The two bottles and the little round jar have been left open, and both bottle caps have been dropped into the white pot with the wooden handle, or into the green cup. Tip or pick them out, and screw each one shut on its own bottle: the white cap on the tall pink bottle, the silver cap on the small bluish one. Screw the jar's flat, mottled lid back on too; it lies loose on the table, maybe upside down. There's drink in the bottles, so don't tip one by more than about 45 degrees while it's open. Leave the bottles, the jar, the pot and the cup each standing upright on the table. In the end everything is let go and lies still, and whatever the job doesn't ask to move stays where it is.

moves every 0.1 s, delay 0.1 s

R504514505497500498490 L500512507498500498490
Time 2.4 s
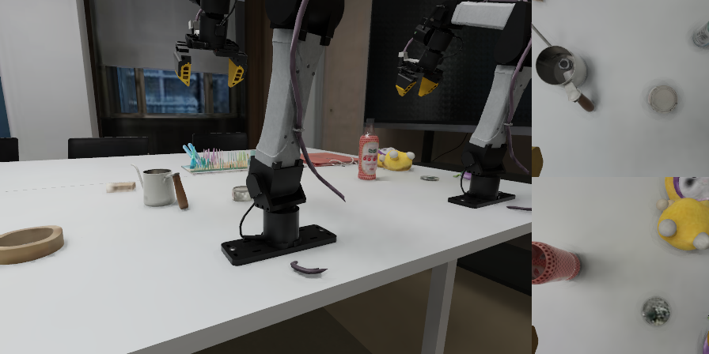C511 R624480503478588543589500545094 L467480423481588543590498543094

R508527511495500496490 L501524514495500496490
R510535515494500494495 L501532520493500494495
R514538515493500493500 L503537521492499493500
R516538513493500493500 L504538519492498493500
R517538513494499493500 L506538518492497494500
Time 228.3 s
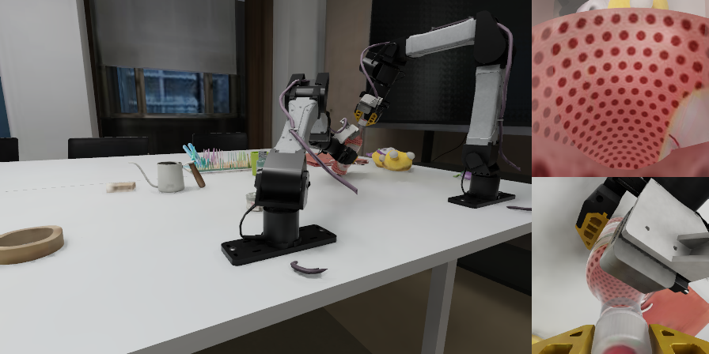C511 R586504509469590531423457548028 L580532520577533554539542418062

R501507501478561520490
R500505501477564521490
R500504501477566522490
R501503502477567522490
R501502502477568522490
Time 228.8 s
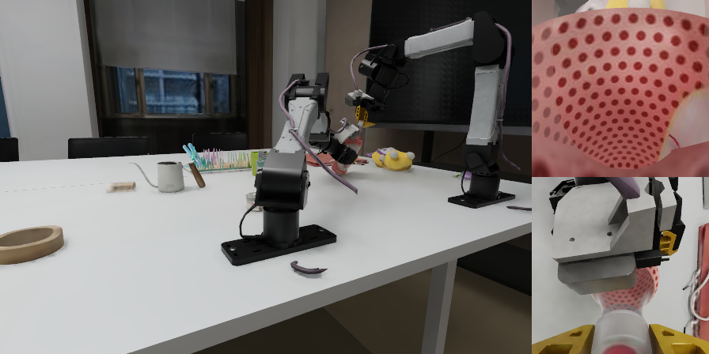C511 R585505509469590530482463591028 L580532520578533553538542418062

R501502502477568522490
R502502503477568523490
R502502503476568523490
R502503503476568523490
R502503503483550516490
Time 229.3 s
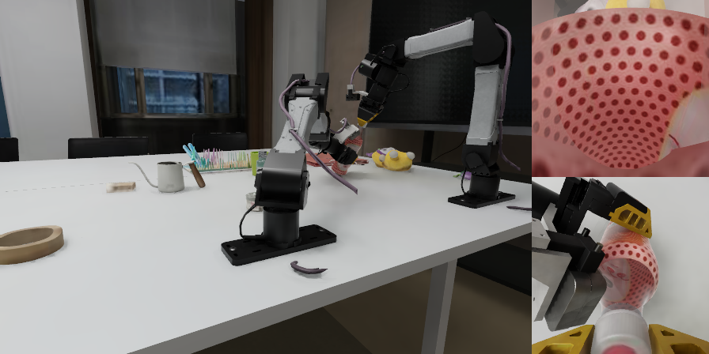C511 R585505509469590531562495578028 L580532520578533553538542418062

R502503503489532509490
R502503503492522506490 L499500502
R503503503493519505490 L499500503
R503503503494518504490 L499500503
R503503503494518504490 L500500503500497501490
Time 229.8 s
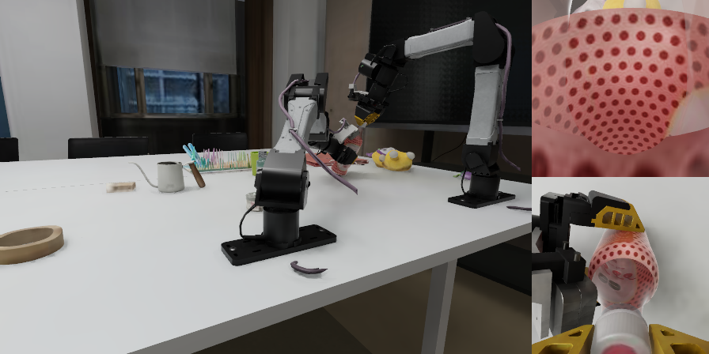C511 R585505509468590530576505565028 L580532519579533551537541417062

R503503503494518504490 L500500503500497501490
R503503503494517504490 L499500503500497501490
R503503503494517504490 L500500504500497501490
R503503503494517504490 L500500504500497501490
R503503503494517504490 L500500504501497501490
R503503503494517504490 L499500504501497501490
R503503503494517504490 L500500504500497501490
R503503503489532509490 L500500504501497501490
R504503503483548515490 L500500504501497501490
R504504503484546514490 L500500504501496501490
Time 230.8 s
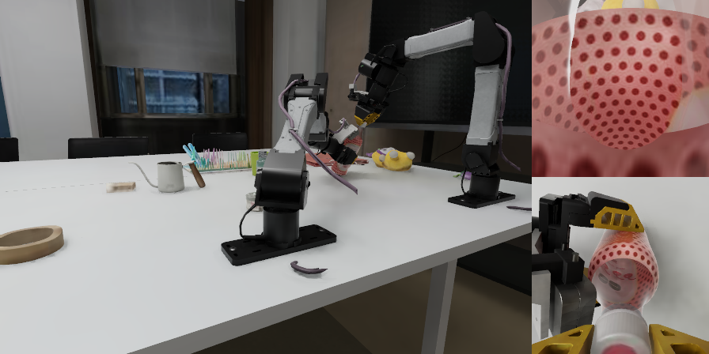C511 R585505509468590530581509558029 L580532519580533550536541416062

R504504504486539512490 L500500505501496501490
R504504504492522505490 L499500505500495501490
R504504503497508500490 L500500505500495501490
R505499502498505500490 L499500505500495501490
R506495500498505500490 L499500505500495501490
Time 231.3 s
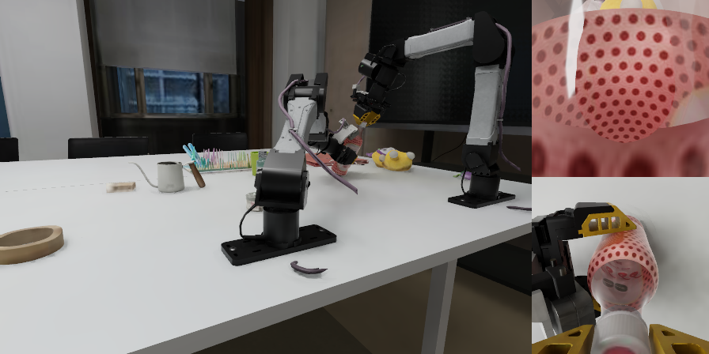C511 R585505509468590531589517542029 L580532519580533550536541416062

R506495501498505500490 L499500505500495501490
R506495501498505500490 L499500505500495501490
R505495502499505500490 L499500505500495501490
R504495502499505500490 L499500505500496501490
R504495501499505500490 L499500504500496501490
R504495501498506501490 L499500504500497501490
R503495501498506501490 L499500504500497501490
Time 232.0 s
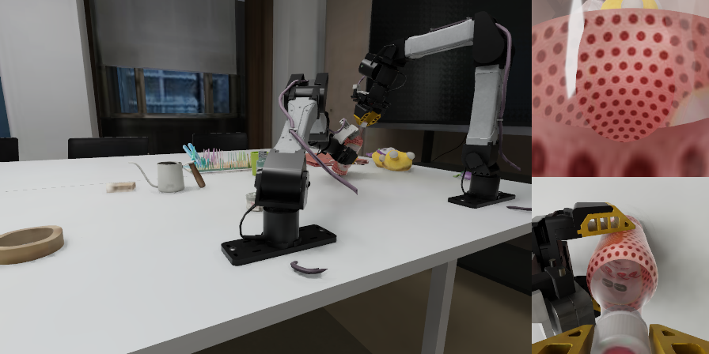C511 R585505509469590531589516543029 L580532519580533551536541416062

R503495501498506501490 L498499504501497501490
R503495501498506501490 L498500504500497501490
R503495501499506501490 L498500504500497501490
R503495501499506501490 L498500504500497501490
R503495501499505501490 L498500504500497501490
R503495501499505501490 L498500504500497501490
R502495501499505501490 L498500504501497501490
R502495501499505501490 L498499504501497501490
R502495501499505501528 L498500504
R502495501499505501528 L498499504
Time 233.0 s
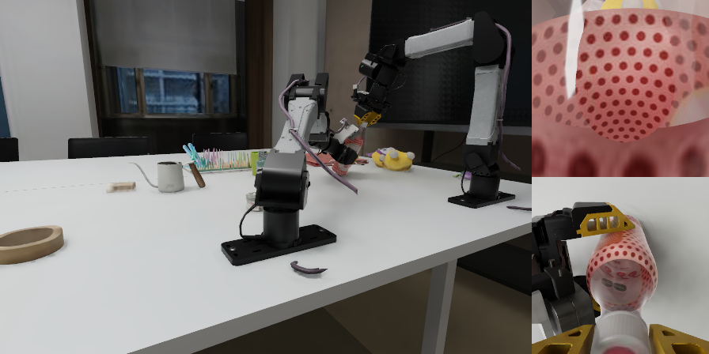C511 R586505509470590530589516542034 L580532519579533551537541417062

R501493501500504501516 L498500502
R499490503
R499491503503499501500 L499500498
R499492502503498500500 L499500498
R503483499503498500500 L500500497501503500490
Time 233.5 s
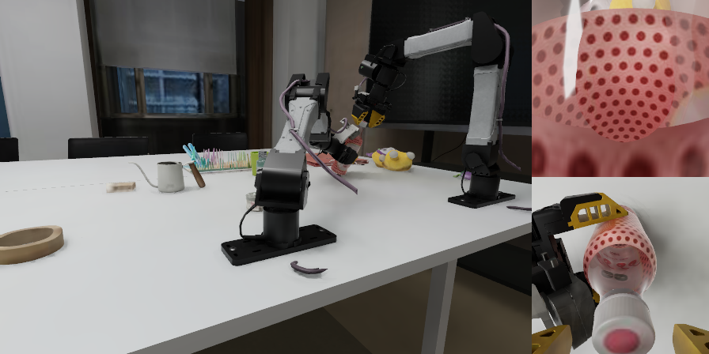C511 R587505508471591529592518536055 L580532521577533555541541418062

R506474495503498500500 L500500497501503500490
R507467495504498501500 L500500497501503500490
R507464494505497502500 L500500496501504500490
R504470497506497502500 L499499498499504499490
R501477498506497502500 L498499500497504497490
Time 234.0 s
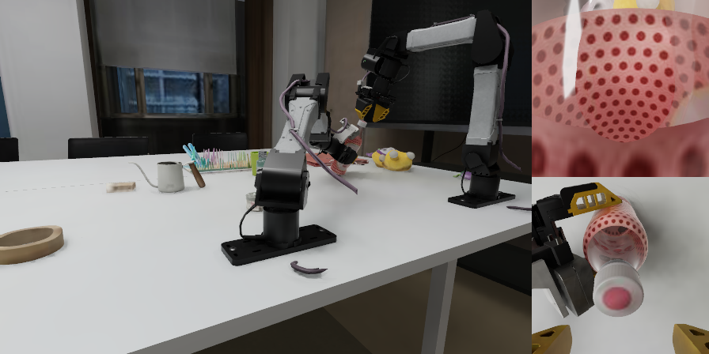C511 R589499506473592527592517534055 L580532521576533556542541419062

R500482498506497502500 L494497506493504492490
R501485498505497502500 L492495511489504487490
R501485498505497502500 L489496513486505483490
R501485498505497502500 L483498513484504482490
R501485498505497502500 L485500507488505487490
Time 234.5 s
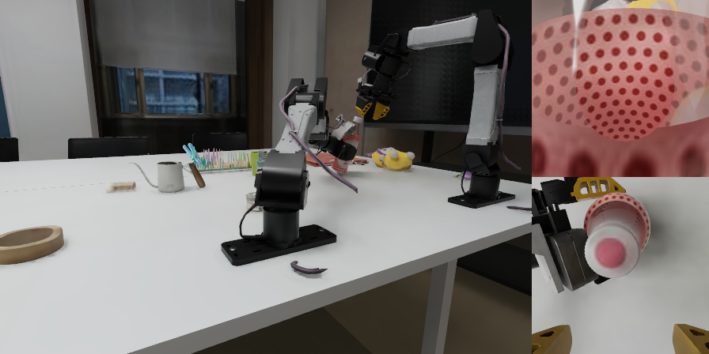C511 R589498506472592527592518534055 L579529525579530554547527416062

R501485498505497502500 L487501503489506488490
R501485498505497502500 L491499501490507488490
R500486498505497501500 L492498501490507488490
R500491499503497501500 L492500499492507491490
R500496500502498500500 L491503499494506493490
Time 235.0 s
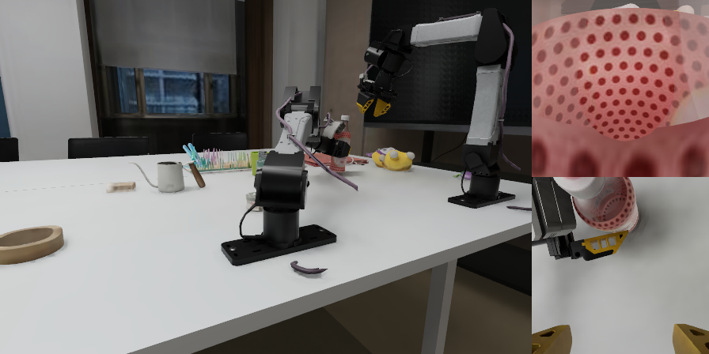C511 R590495506470591530592518536055 L575529529582526551551508414062

R500500500 L492506498496507494490
L492508498496507495490
L493509497498506496490
L494508497499506497490
L495505497500506498490
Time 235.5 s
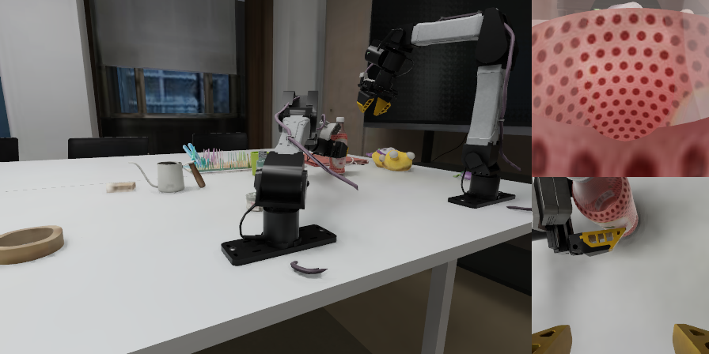C511 R590495506470590530591518536055 L573531530583525549551499414062

L495505496501506498490
L495504497501506499490
L495504496501506499490
L495504496501506499490
L495504496501506499490
